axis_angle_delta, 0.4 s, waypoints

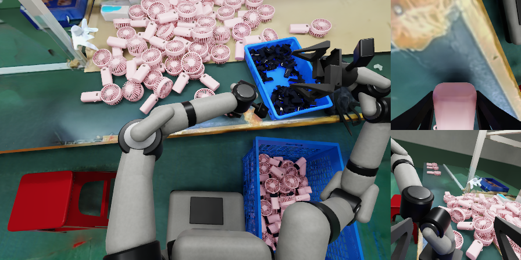R 447 -196 310, 11 99 5, 97 -11 21, 88. L 468 -83 36, 3 7 -100, -91 42 0, 43. Camera 124 47 678, 38 2 -93, 3 -100 -2

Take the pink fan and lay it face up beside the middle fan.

right position: 0.0 0.1 0.0; rotation: 0.03 0.99 -0.14 0.3; gripper: 9.0
left position: 0.1 0.1 -0.5; rotation: 0.03 -0.81 0.59 0.6; gripper: 0.0
